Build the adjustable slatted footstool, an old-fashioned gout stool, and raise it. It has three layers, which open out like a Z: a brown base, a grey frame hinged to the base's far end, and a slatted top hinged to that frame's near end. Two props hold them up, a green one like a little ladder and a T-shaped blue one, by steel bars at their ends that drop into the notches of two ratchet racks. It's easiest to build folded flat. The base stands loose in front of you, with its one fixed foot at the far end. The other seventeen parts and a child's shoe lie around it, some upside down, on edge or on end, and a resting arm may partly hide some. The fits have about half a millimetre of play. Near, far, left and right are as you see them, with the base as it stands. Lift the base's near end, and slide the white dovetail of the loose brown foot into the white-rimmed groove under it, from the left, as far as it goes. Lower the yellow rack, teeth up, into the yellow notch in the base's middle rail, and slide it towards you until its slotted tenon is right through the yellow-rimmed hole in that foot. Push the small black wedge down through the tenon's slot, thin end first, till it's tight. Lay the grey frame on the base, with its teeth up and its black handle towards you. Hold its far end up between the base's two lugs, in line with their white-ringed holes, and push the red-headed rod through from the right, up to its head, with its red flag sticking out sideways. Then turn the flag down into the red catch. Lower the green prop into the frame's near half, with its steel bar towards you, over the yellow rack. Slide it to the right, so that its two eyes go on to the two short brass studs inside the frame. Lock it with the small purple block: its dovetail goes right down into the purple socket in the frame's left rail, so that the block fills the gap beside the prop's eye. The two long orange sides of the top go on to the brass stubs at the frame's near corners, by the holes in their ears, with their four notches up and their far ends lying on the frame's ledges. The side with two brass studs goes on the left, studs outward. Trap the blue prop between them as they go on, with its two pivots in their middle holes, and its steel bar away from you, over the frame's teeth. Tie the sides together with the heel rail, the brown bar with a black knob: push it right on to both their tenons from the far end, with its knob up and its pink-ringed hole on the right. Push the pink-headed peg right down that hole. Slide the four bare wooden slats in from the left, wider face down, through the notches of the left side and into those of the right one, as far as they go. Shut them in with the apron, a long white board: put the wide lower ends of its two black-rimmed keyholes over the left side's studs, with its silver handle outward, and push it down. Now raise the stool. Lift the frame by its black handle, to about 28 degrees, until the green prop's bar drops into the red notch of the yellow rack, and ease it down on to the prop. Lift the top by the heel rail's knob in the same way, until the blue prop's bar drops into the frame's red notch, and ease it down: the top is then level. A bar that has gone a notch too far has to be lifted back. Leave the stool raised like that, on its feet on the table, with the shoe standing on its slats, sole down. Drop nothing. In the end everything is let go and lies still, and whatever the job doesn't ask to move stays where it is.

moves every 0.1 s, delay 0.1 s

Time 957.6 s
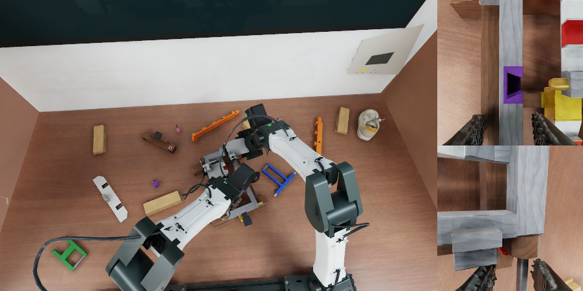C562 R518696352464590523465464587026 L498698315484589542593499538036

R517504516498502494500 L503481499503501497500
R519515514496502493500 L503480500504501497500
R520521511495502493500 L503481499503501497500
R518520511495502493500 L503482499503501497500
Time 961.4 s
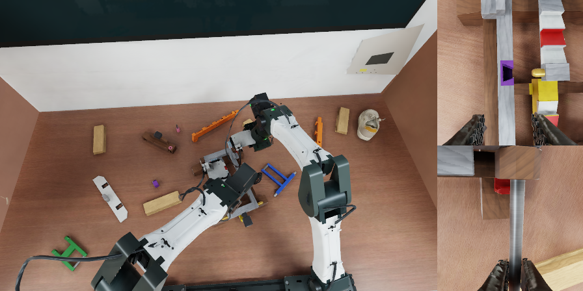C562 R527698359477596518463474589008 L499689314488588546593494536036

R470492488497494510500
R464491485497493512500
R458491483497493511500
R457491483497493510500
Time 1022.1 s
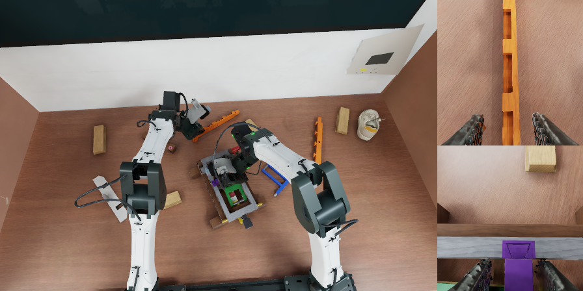C562 R498696318437571469459504591032 L481700381550578538561499421037

R499492501502499502500
R498492501
R498492501
R499493500
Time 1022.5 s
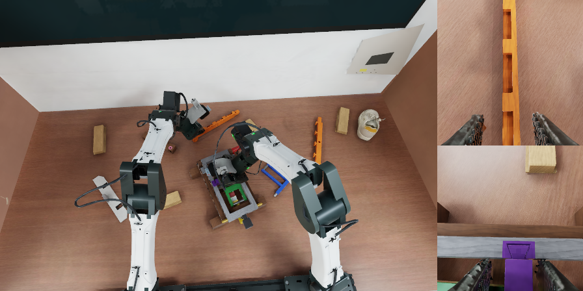C562 R498695319437571470458502591032 L481700381550578538561499421037

R499495501
R499497501
R499499500
hold
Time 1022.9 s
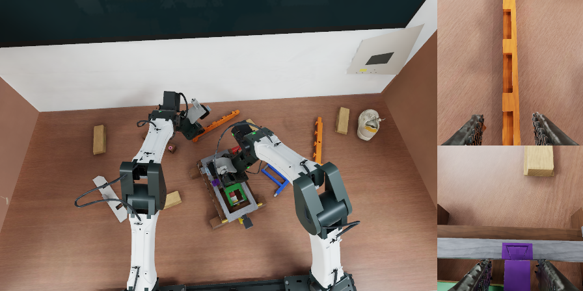C562 R498694319436571470458501591032 L481700381550578538561499421037

hold
R505488503501502501500 L503507502
R510476505503503501500 L505514503
R523469504503509501500 L507521504
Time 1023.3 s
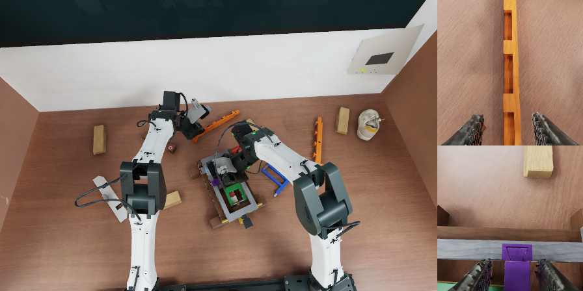C562 R498692318436571471459500591032 L481701382550577539561500421037

R534468505503515500500 L509526503499499501500
R552478498498524496500 L511527502
R563488494494531493500 L511526501
R570495491491536491500 L507522498497499501500
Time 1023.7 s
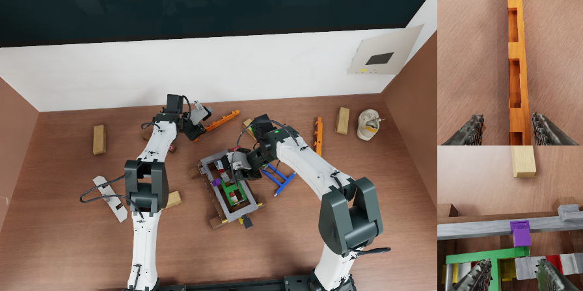C562 R512680318430570486477496597032 L484707384550576540560502420037

R573497492490538490500 L503517497496499502500
R573498492489539490500 L501510498497498501500
R574499492489539489500 L501505499
R575500490489539489500 L501503498
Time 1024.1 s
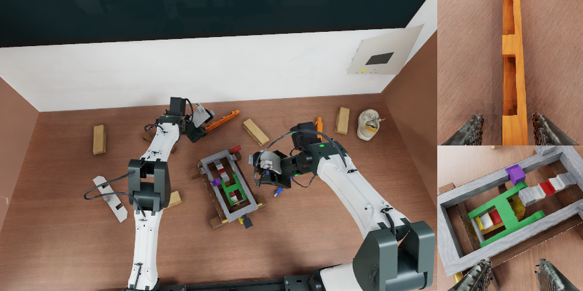C562 R535674316434574510516501599032 L484710384550577539560501420037

R575500489489539490500 L502503498
R575501488489539490500 L502503498
R576501488489539490500 L501503498
R576501488489539491500 L500502498
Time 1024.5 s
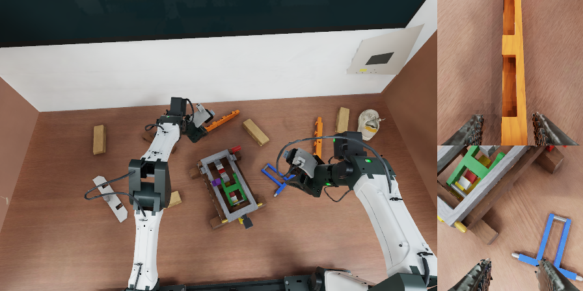C562 R558669313448580529553504584032 L485710383549578539561501421037

R576501488489539491500 L500502498
R576499488489539491500 L500502498
R577495488490538491500 L500502498
R579490490492538490500 L500502498
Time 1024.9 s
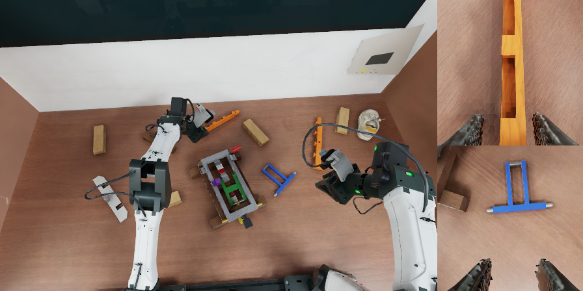C562 R581667309467586539582506556032 L485711383549578539562500421037

R580488489492538490500
R555493492493527492500
R532501495493516495500
R515507498494509498500
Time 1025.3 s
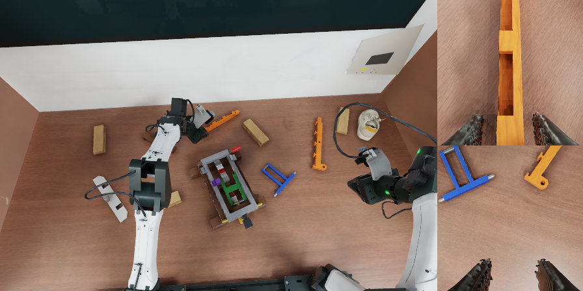C562 R597662307485589544595500531032 L485711383549578538562500421037

R512507499495506499500
R511507499495505499500
R511507499495505499500
R509506500496504499500
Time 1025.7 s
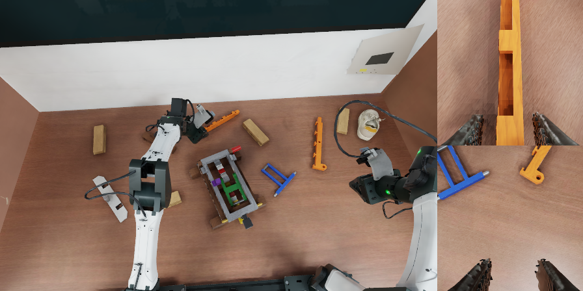C562 R599663307487590542596501528032 L485712383549578538562500421037

R506503500498503499500
R503501500
hold
hold
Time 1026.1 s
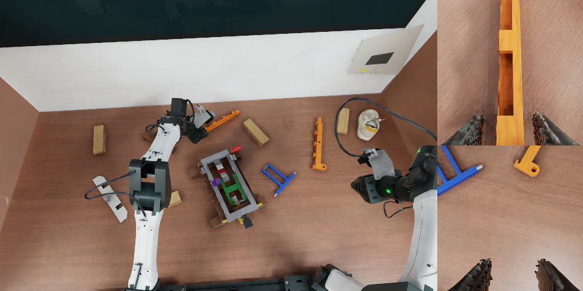C562 R600664307489591540597501525032 L485712383549578538562500421037

hold
hold
L500499501501501500463
L500499501501501500463
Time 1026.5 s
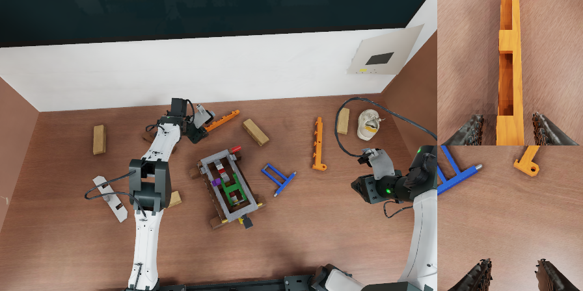C562 R600664307489591540597501525032 L485711383549578538562500421014

L500499500501501500487
L500499500500500500487
L500499500500500500487
hold
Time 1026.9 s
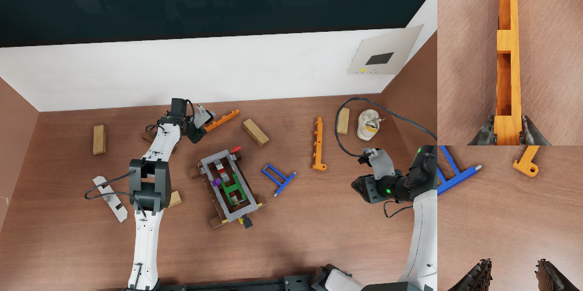C562 R600664307489591540597500525032 L485712383549578538562500421014

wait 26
L500483500
L500468500
L509454490496493502490
L519442483493486504490
L531435473491477506490
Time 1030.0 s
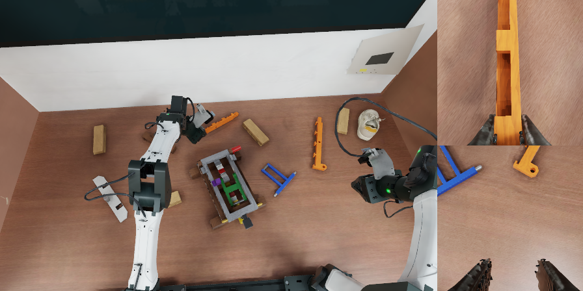C562 R600664307489591540597500525032 L486706377545584530565493424014

L539435468491471507490
L539446461491464508490
L534461456491459509490
L529475453493455510490
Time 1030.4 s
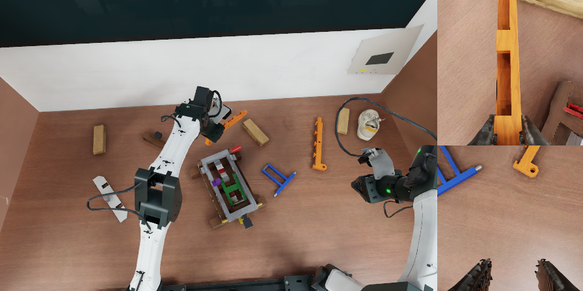C562 R600664307489591540597500525032 L503686363529591530582493443014

L527482453497453511490
L527484453504452510490
L527484454510451509490
L527485453516452506490
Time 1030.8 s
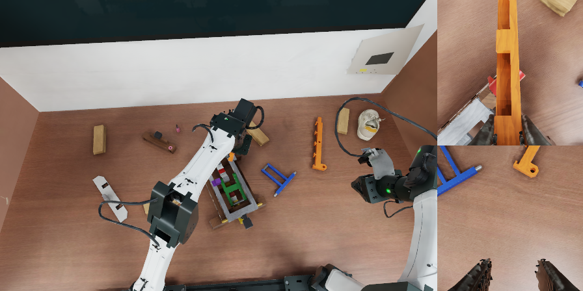C562 R600664307489591540597500525032 L518682344506594533597503476014

L527486455522452503490
L526492456527454500490
L525496457532456496490
L521505462533462493490
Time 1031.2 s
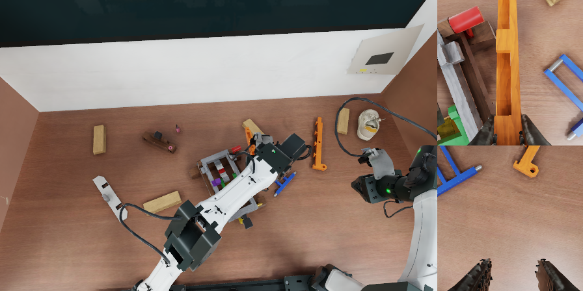C562 R600664307489591540597500525032 L534682325486586548599509513014

L518512468534466490490
L504519486527475492490
L491526499519482495490
L478526503510488501490
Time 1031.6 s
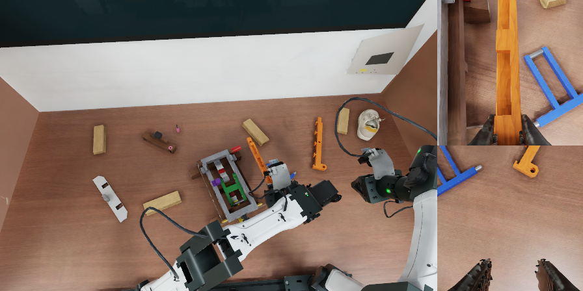C562 R600664307489591540597500525032 L542688314482574564594494534014

L471520503506492505490
L478509504505494504490
L485500507505495502490
L489495507505496500490
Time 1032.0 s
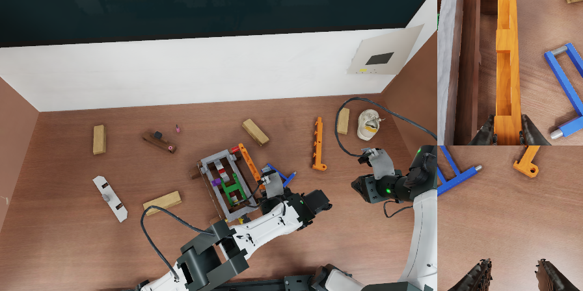C562 R600664307489591540597500525032 L537694313476573564593498537014

L489495507505496500490
L489495507505496500490
L491495508505496500490
L493494507504497500490
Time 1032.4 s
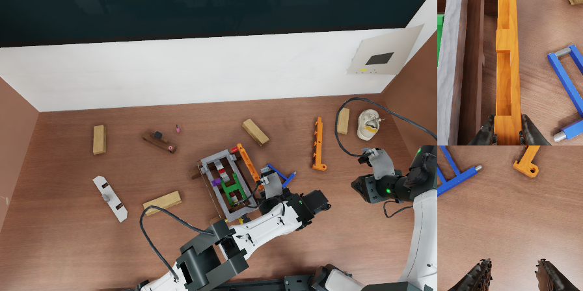C562 R600664307489591540597500525032 L535694314474572565592498539014

L496495505503498500490
L498496502
hold
hold
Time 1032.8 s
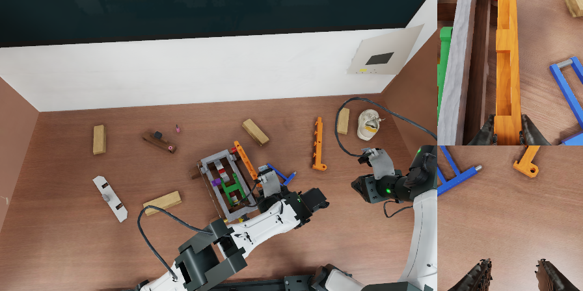C562 R600664307489591540597500525032 L534692315473570566591496541014

hold
hold
L497501500500500501490
L494502500499500503490
L494501500
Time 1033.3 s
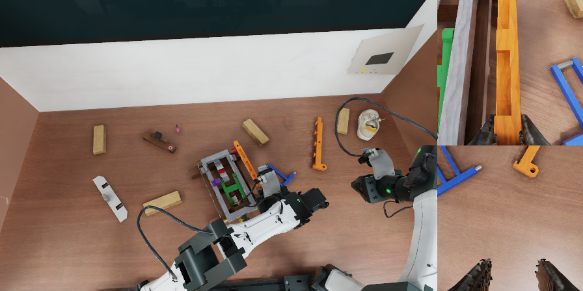C562 R600664307489591540597500525032 L534693315473570566591497541014

L496500500
L497501500
L497500499
L497500499
L498500499
hold
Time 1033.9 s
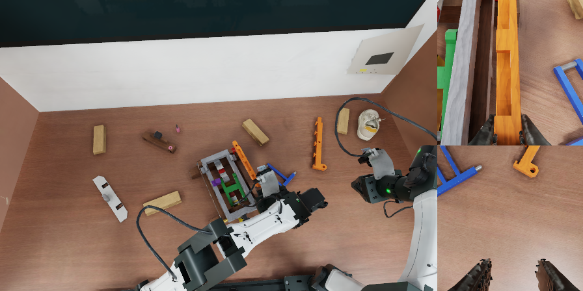C562 R600664307489591541597500525032 L533693315472569566591498541014

hold
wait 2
L498500499499500502490
L495500498499500503490
L495499498499500503490
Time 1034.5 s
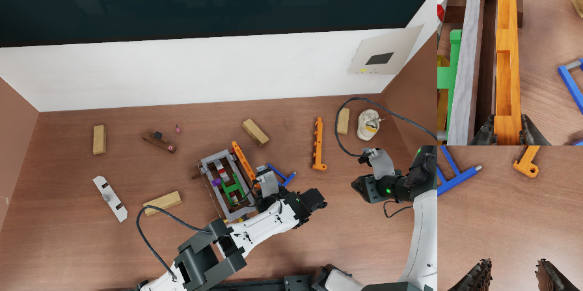C562 R600664307489591541597500525032 L532693315470570565591500541014

L494499498499500503490
L495499499
L497500499
hold
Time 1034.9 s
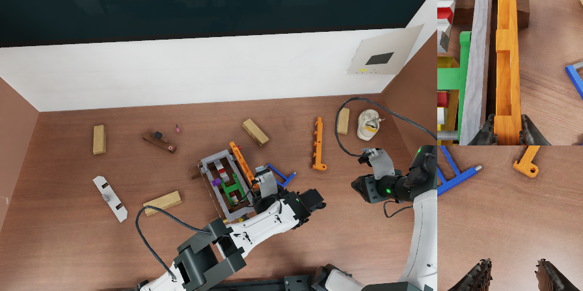C562 R600664307489591541597500525032 L530693314469569565591503541014

hold
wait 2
L496501499
L494501498
L492502498499500500490
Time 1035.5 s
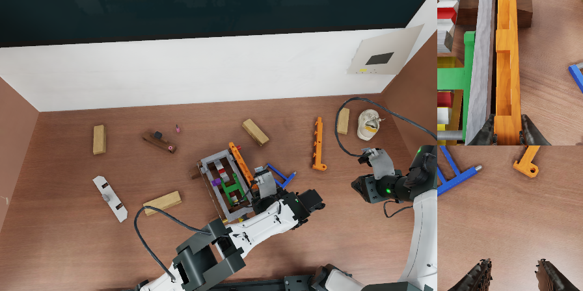C562 R600664307489591541597500525032 L529693313468569564591504541014

L493502498
L493503498499501499490
L492503498
L493503499
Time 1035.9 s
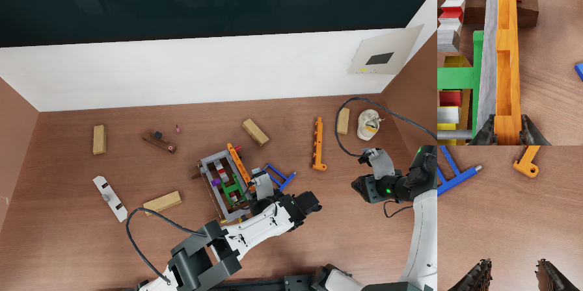C562 R600664307489591541597500525032 L527693312470570565592502540014

L494503499
L495503500
L495503500
L495503500
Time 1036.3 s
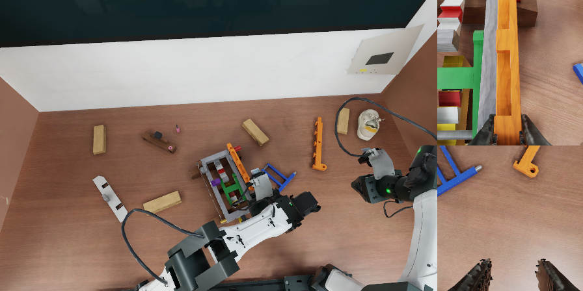C562 R600664307489591541597500525032 L527693312471570565592501540014

L495503500
L495503500
L495503500
L495503500
L498502501499500499526
L501501501500500497526
L503501501500500497519
L507501499500501497500
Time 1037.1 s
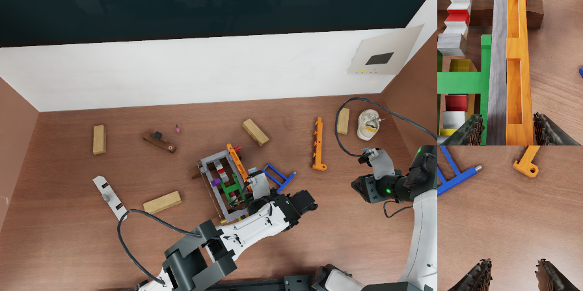C562 R600664307489591541597500525032 L525692313470570565591501541039

L509502498500502497500
L509503498
L509503498
L508503498
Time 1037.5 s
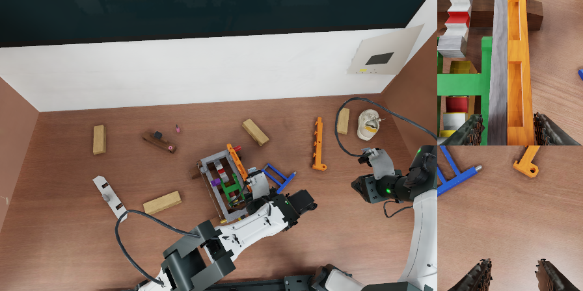C562 R600664307489591540597500525032 L525692313471570565591500541039

L507503498
L506503497
L504503498
L503503499
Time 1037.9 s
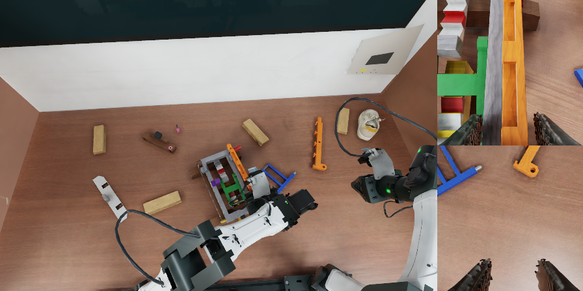C562 R600664307489591540597500525032 L526692313472570566591499540039

L502502499
L502502499
L501502500
L501501500
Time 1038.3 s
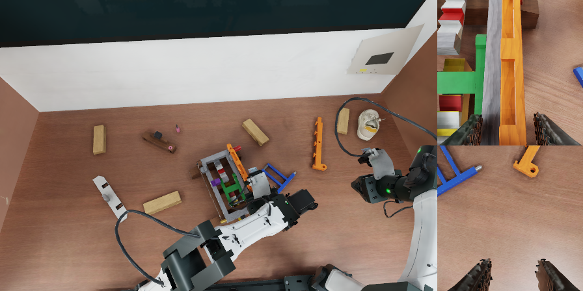C562 R600664307489591540597500525032 L526692313472571565592499540039

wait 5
R501510521498504501513 L503490494501501499500
R502520543497509501513 L505478489501503498500
R503530557494514502507 L499465486501505493500
R505529559493518501500 L493453487502507487500
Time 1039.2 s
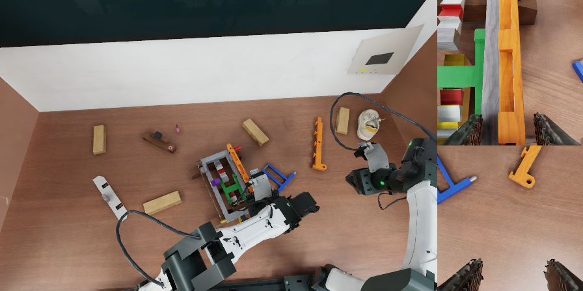C562 R600671318489591539597503522045 L527691310474571566593499537039

R508523562495520499500 L474444489500511479500
R509521564495521498500 L460446489497515476500
R509523564495521498500 L449450488494518476500
R510524564495521497500 L448454489492520476500
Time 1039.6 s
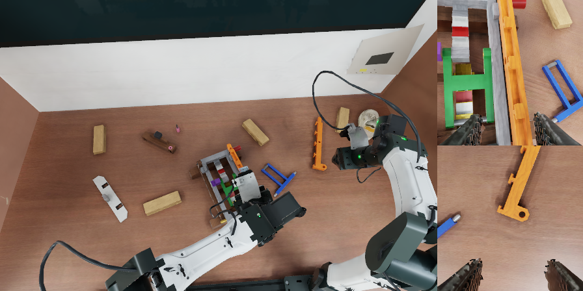C562 R600681338493594534600505507045 L517670307503572569591470527039

R510524565496521497500 L454460486492523475500
R510523566497521496500 L459462483492525474500
R509524565497520496500 L463462480492527473500
R507525562496519497500 L466461477492529472500
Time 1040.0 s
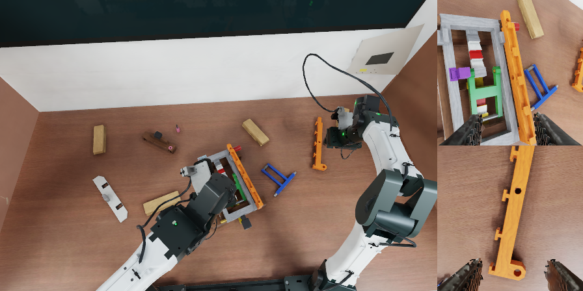C562 R602691360499595530599504489045 L497653306534569564582445516039

R507532547497515497500 L470461475493531470500
R506538532499511496500 L475455474494533467500
R504526516499507496500 L494458479500528473500
R503511510500505496500 L512464486506523480500
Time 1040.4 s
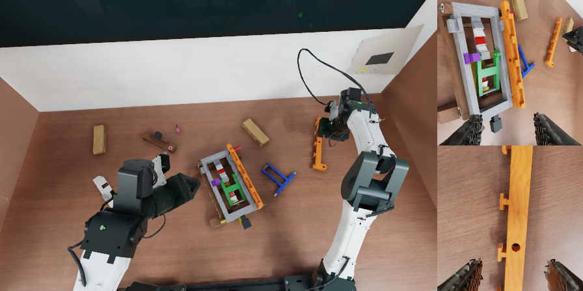C562 R603703370502597525597504478045 L480644301560562550567426512039

R502499509502503496500 L517479489505517488500
R502495510502502496500 L510488493502509493500
R501496508502501496500 L504491497502505496500
R500496508501501496500 L502492498501503497500
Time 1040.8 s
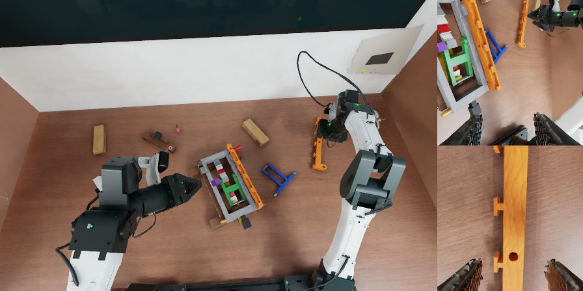C562 R603703372504596526597503476045 L485640299571555543561421500039

R500499505 L501494499
R500500504 L500497500
R501503499
R501504498
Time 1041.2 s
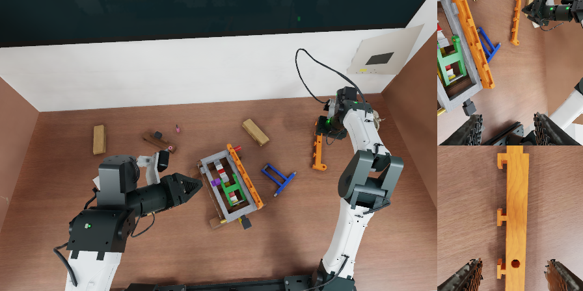C562 R603702373507596528597500476045 L485638298573553542559419498039

R500503498
hold
hold
hold
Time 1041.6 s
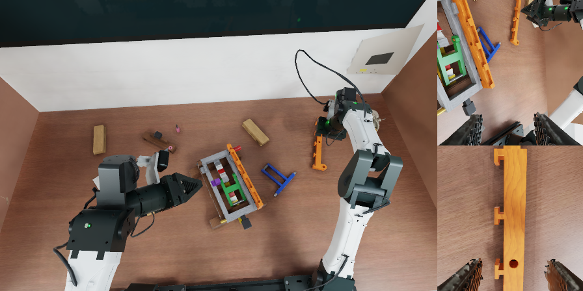C562 R603703373507596527597500475045 L485638298573553542559419498039

R500507501
R500515502
R500520502499499501500
R500522500
R499521499
R499514499
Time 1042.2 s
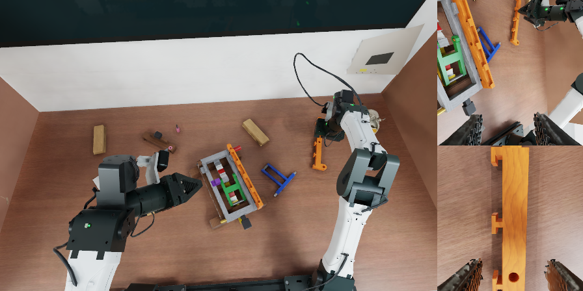C562 R603708374507596527597500475045 L485638298573553542559419498039

R499512498
R499514497
R499517497
R499519496497499502500
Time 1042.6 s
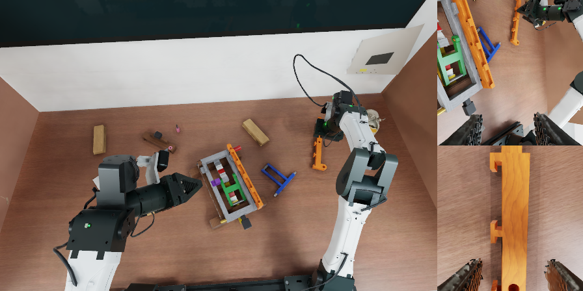C562 R604709375507596528597500475045 L485638298573553542559419499039

R498519495497499502500
R498514496
R499508497
R499506498
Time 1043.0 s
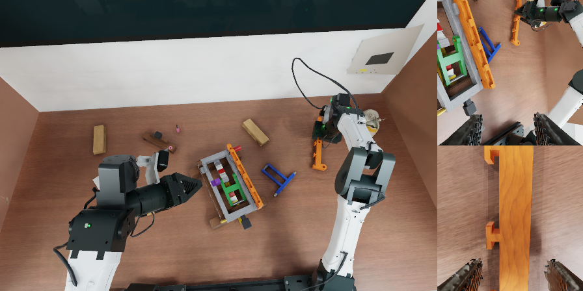C562 R604713375507597525597500475045 L485639298573553543560420499039

R499506498
R499506498
R499506498
R499506497
R498505497
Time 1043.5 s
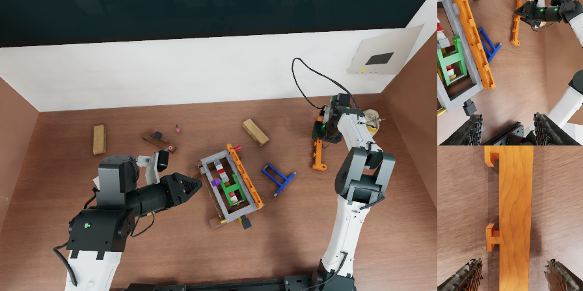C562 R604713375507596526597500475045 L485639298573553543560420499039

R498503498
R499502499
hold
hold
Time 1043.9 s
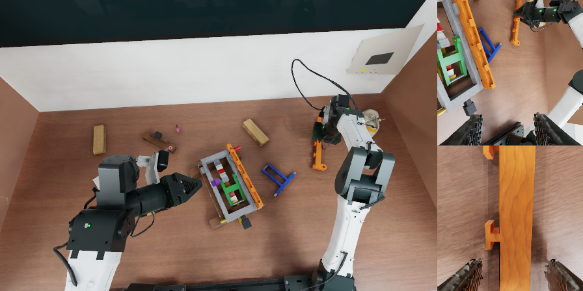C562 R603714374506597525597500476045 L485639298573553543560420499039

hold
hold
hold
R500500500500500500460
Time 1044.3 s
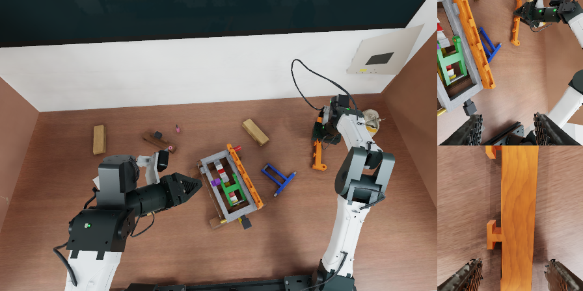C562 R603714374506597525597501476045 L485639298573553543560420499039

R500500500500500500460
R500500500500500500478
R499500500500500500482
R500500500500500500482
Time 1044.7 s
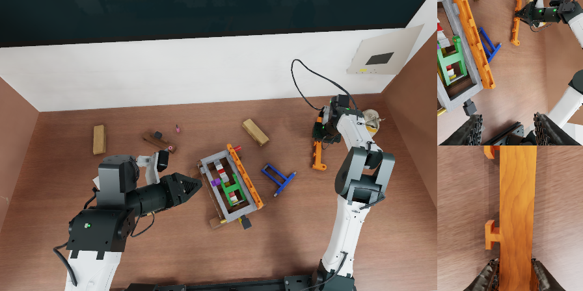C562 R603714374506597525597501476019 L485639298573553543560420499039

R500500499500501500482
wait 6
R499488499 L511508507501498499500
R499476499 L522516514502496499500
R499469499 L524524512499495499500
R489462499503500502490 L521530507494495500500
R478456500506499503490 L519527508494495501500
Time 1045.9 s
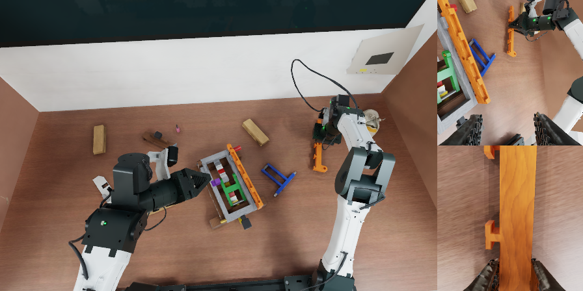C562 R602714371504598520597501476019 L492641304573549548558419494039

R470451498506499504490 L518526508494497501500
R462445497507499505490 L511523505494497501500
R460445497508499506490 L505518501495498501500
R459448493508500507490 L502512499497499501500
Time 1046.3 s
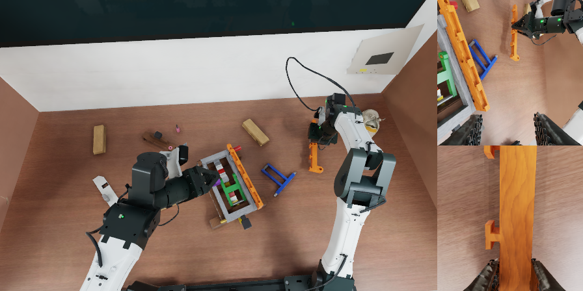C562 R592707368499598520598505479019 L496645306571551548559419499039

R469456495507501506490 L502510498
R468457495507501507490 L503510498
R466456494506501507490 L503510497
R461454491506500508490 L502509498
